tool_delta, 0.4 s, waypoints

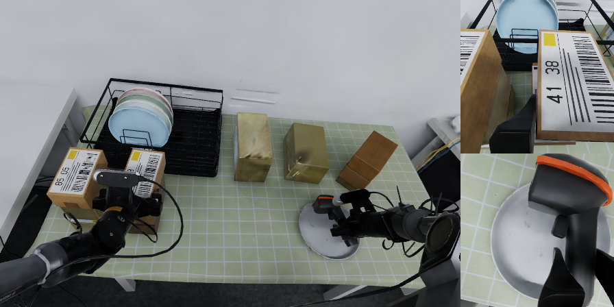R 397 704 310, -7 94 34, 96 -3 28, 39. L -159 601 329, 5 61 79, 100 -1 -6, 82. Camera 765, 8 79 61, 99 -11 0

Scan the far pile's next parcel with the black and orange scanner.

R489492519506499500461 L487493509503501498460
